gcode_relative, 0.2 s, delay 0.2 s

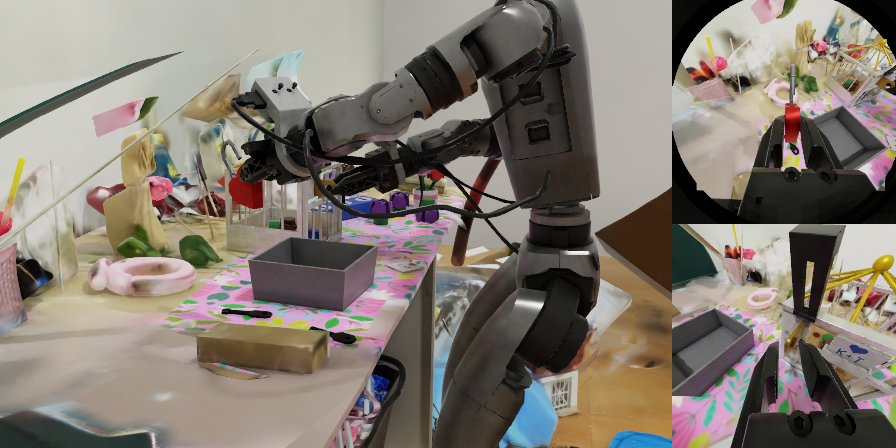R 267 13 110, 83 46 -32, 48 -88 0, 21. L 284 314 186, 77 -49 -42, -54 -84 0, 16. Camera -66 1226 368, 26 -94 -24, -96 -26 0

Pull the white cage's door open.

T1 G91 G1 X-0.1 Y0.2 Z0.4 A-0.1 B0.0 C-0.1 S0.5
T2 G91 G1 X0.0 Y0.0 Z0.0 A0.0 B0.0 C0.0 S0.0
